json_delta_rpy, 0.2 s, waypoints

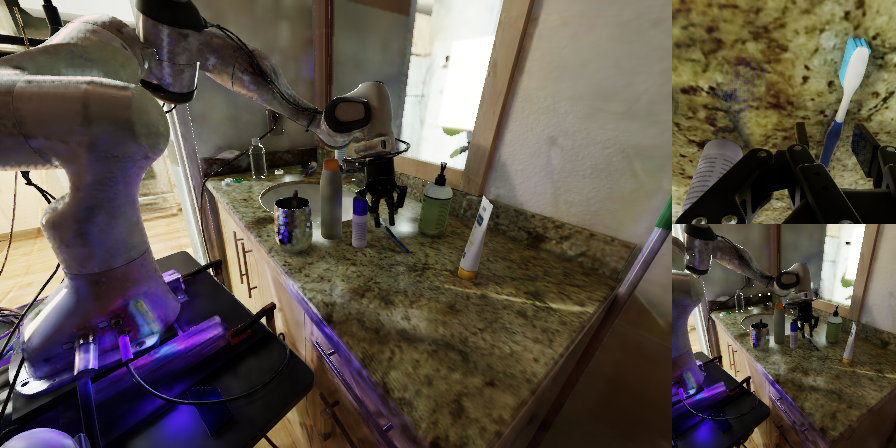R 528 -176 27, -20 -35 -92, 86 -50 0, 39. Camera -18 -507 327, 66 61 -44, 68 -73 2

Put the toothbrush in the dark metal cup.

{"arm": {"position": {"x": 0.8, "y": -7.6, "z": -10.0}, "rotation": {"roll": 0.4, "pitch": -0.3, "yaw": 0.9}}}
